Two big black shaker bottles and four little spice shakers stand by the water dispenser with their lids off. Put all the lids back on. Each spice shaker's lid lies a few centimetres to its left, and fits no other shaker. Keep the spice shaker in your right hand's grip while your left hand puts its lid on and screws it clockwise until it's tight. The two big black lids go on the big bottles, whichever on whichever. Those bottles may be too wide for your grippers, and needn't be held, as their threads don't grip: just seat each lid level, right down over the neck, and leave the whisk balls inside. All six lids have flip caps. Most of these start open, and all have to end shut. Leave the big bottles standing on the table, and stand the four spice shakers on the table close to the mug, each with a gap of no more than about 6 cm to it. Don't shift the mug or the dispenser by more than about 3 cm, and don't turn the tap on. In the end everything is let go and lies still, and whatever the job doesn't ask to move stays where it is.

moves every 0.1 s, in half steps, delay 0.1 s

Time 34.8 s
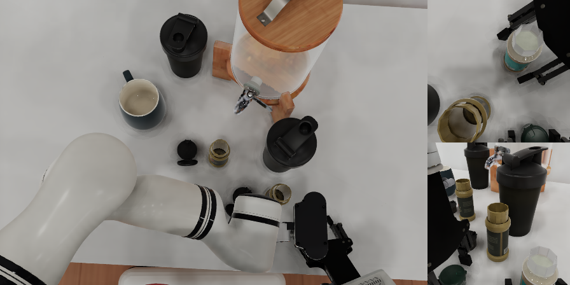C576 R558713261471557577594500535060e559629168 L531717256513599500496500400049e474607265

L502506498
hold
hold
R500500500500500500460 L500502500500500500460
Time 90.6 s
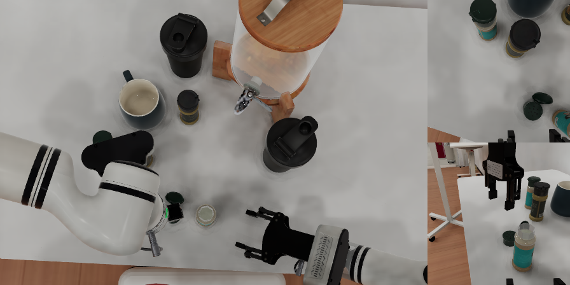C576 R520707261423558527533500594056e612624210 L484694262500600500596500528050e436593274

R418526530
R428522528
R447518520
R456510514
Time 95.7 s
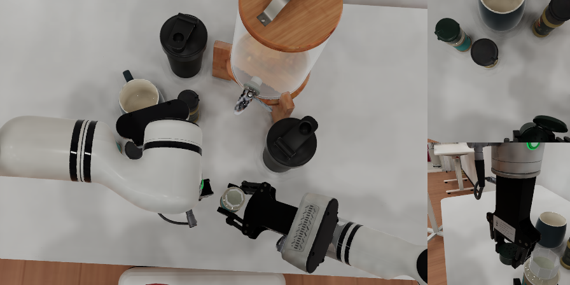C576 R514684271425557534540499591037e619608230 L498683272500600498596500529036e445594275

L525390526
L525390526e527418501
R472500511 L513434516e516444499
R446500524 L506476509
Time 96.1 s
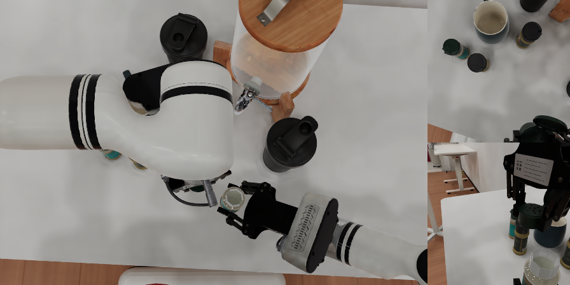C576 R513685271426558534541499591037e617609234 L503664276500600499596500529036e450582276

R427494532
R426494530
R452496515
R478496502e489512504
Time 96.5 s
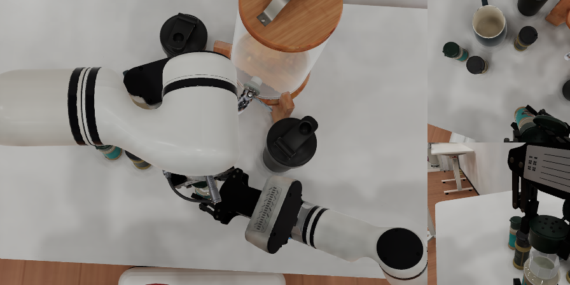C576 R502684277425557534541499591037e610611246 L503664276500600499596500530036e450580276

R497502496e500510490
hold
R497500496
hold
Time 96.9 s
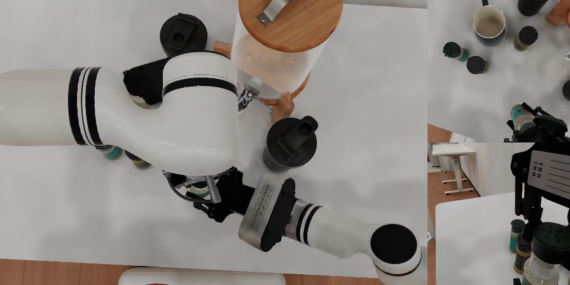C576 R501684277425557534540499591037e609612246 L503664276500600499596501530036e450580276

hold
hold
hold
hold
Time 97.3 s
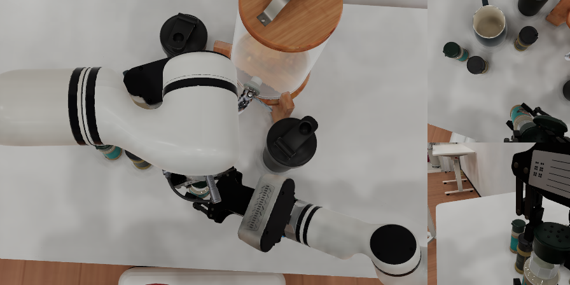C576 R501684277425557534540499591037e609612246 L503664276500600499596501530036e450581276

L500508500
L500514500
L502522500
L502526500
L500524500502508500490
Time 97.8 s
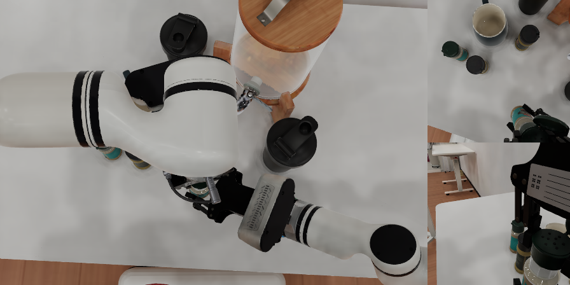C576 R501684277425557534541499591037e609612246 L503667276500600498596501530036e451582276

L501520504502516500490
L500514502500530500490
L501514504500540500490
R498498498 L499510504502566500490
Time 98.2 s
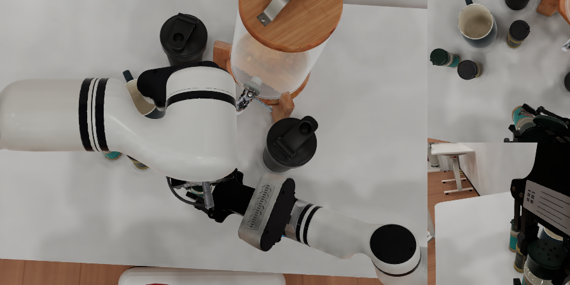C576 R501685277426558534541499591037e609612246 L503670276500600499599500512036e451584276

R496496499 L499506504502588500490
R496496499 L501504504502596500490
L501502504502594500490
R498498498 L503500504502594500490
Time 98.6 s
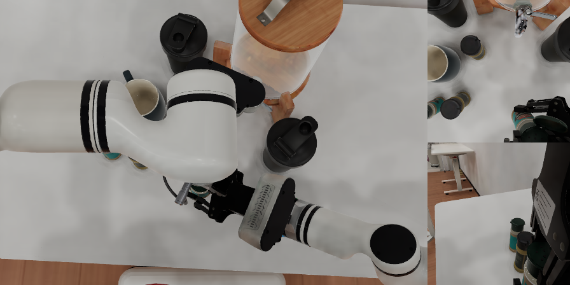C576 R501685277426557534541499591037e609612246 L503671276499600499586500448036e451584276

L503500504500596500490e502486500
L502498502500594500490e502484500
L505496503502594498490
L504498501502596498490
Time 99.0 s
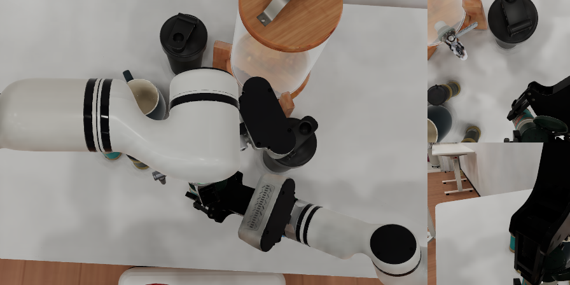C576 R501684277425557534541499591037e609612246 L502670276498600500520500402036e451583276

L506500501500596498490
L506498501500554498490
R504504501 L504494501500510498490
R504504499 L502494502
